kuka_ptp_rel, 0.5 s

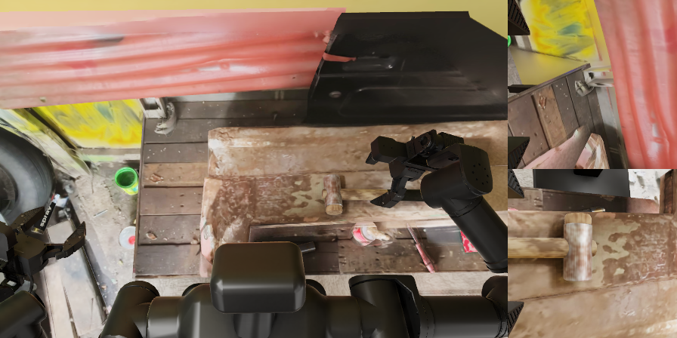R joints 10 -77 -24 -131 -15 46 96, 333 -313 267, -8 36 -93, 99 -4 -10, 108. L joints 37 25 82 -146 27 66 -72, 266 454 301, 76 -30 -58, -36 -93 1, 108. Camera 11 1 1297, 34 -1 -94, -3 -100 0

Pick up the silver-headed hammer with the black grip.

R: PTP_REL {A1 0.90, A2 -0.46, A3 -0.19, A4 -0.41, A5 0.15, A6 0.13, A7 -0.40}
